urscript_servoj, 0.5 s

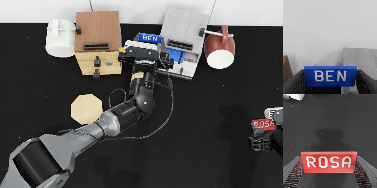R joints -20 49 -40 20 50 -33, 236 -322 185, 65 7 -76, 11 -99 0, 63. L joints -51 120 -90 -73 -43 61, 484 -44 192, 97 -16 -17, -16 -99 -1, 63. Camera 22 -14 884, 40 -1 -92, -2 -100 0
servoj([-0.3429, 0.8532, -0.7027, 0.3557, 0.8657, -0.5792]) # right
rq_move(94) # right
servoj([-0.8849, 2.1027, -1.5678, -1.2724, -0.7492, 1.0709]) # left
rq_move(94) # left

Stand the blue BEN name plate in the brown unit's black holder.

rq_move(107) # right
servoj([-0.7949, 1.9698, -1.3164, -1.1360, -0.8016, 0.8839]) # left
rq_move(106) # left
